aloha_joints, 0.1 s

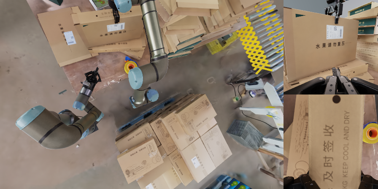R joints 84 -71 54 -74 -90 -86, 625 -261 712, -1 0 -100, -99 16 1, 72. L joints 22 -82 154 -244 -69 -184, 374 4 580, 67 -73 -13, -74 -67 3, 0. Camera 79 -13 1509, -3 -22 -97, -43 -88 21
[0.378, -1.440, 2.687, -4.253, -1.211, -3.215, 0.00, 1.465, -1.239, 0.949, -1.288, -1.569, -1.502, 0.82]

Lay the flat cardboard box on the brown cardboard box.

[0.378, -1.440, 2.687, -4.253, -1.211, -3.215, 0.00, 1.465, -1.227, 0.889, -1.247, -1.571, -1.580, 0.58]
